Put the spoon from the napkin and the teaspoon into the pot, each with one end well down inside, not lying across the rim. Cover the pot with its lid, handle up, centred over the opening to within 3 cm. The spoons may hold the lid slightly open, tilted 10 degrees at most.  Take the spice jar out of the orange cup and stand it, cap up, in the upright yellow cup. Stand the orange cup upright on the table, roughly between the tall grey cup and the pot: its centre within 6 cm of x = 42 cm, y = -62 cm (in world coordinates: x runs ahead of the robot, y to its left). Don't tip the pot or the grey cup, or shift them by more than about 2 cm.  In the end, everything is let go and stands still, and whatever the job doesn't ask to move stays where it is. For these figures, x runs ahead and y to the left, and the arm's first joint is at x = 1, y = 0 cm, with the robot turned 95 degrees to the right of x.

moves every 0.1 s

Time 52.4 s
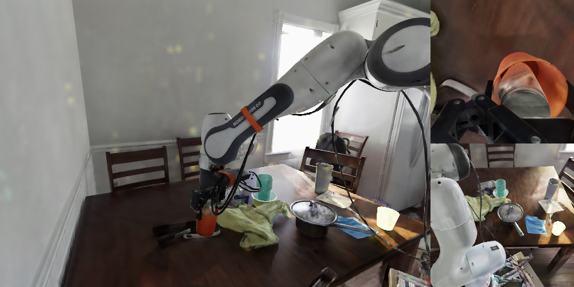C514 R500604414493600495430492429077e592483360

R572491545496510501490
R570493546497510501490
R568493548498511502490
R566492549498511502490
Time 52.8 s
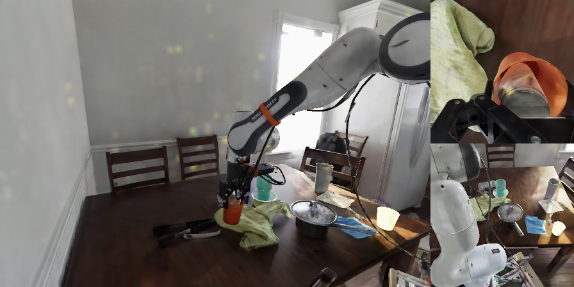C514 R523604431494600495421492439077e600480361

R564492550499511503490
R563492551499511503490
R562492552499511503490
R562493553499510503490
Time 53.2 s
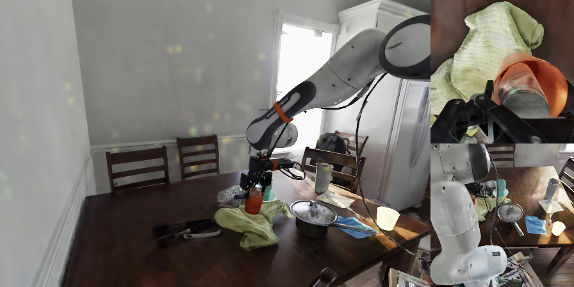C514 R545603448494600496413492452077e606479363

R561493553499510503490
R560493555499510503490
R559493557499511503490
R557494561498511503490
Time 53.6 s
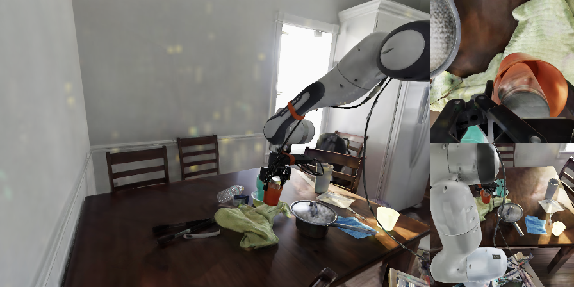C514 R568602463493600499407493465077e611479367

R557496563498510503490
R557498565497510503490
R557499567497510503490
R557500568498510503490
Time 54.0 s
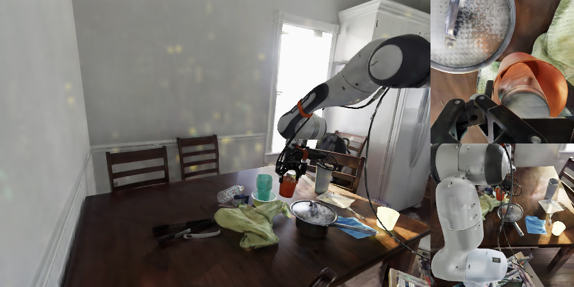C514 R589601480492600500402492480077e614483374

R557500569498510503490
R557501569498510503490
R557501570498509503490
R555510569498508502490
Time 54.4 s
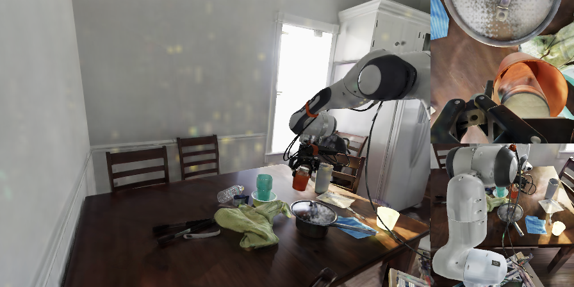C514 R611600496492600501400492494077e618490385

R552520567499507501490
R541538559499505499490
R532552551499503498490
R517561540498500497490
